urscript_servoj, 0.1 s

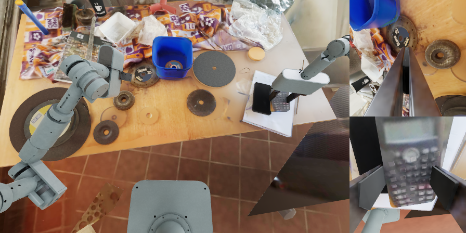R joints -14 46 48 -78 54 95 29, 647 -484 78, -3 -6 -100, -17 -98 6, 66. L joints -140 -90 134 -111 4 97 58, 681 195 171, 48 -11 -87, -85 17 -49, 0. Base. Head 0 70. Camera 304 3 754, 34 -1 -94, 2 -100 2
servoj([-0.2408, 0.8077, 0.8317, -1.3584, 0.9349, 1.6513, 0.5055]) # right
rq_move(63) # right
servoj([-2.4445, -1.5651, 2.3377, -1.9382, 0.0772, 1.6912, 1.0093]) # left
rq_move(255) # left
set_base([0.000, 0.000, 0.0000])
set_head([-0.0003, 1.2210])

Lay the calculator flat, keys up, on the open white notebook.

servoj([-0.3041, 0.7218, 0.8880, -1.3632, 0.9859, 1.5699, 0.5319]) # right
rq_move(183) # right
set_base([0.000, 0.000, -0.0019])
